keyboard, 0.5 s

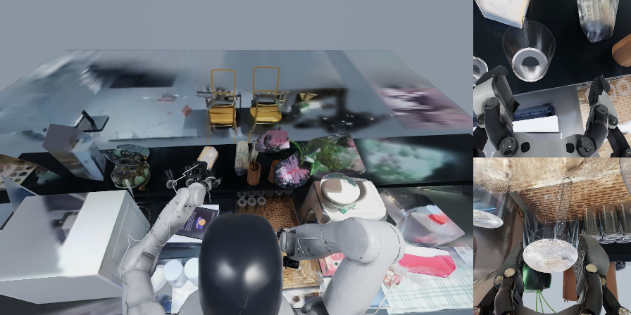R 229 998 427, 10 86 50, -99 2 17, 62. L -144 897 682, 24 56 79, 97 -20 -15, 93. Camera 1196, -1 73 68, 100 1 0

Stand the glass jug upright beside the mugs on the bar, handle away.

R> a48 r40 w74 i24 q20 l10 x41 L> d33 r27 s13 k15 e1 l15 z17
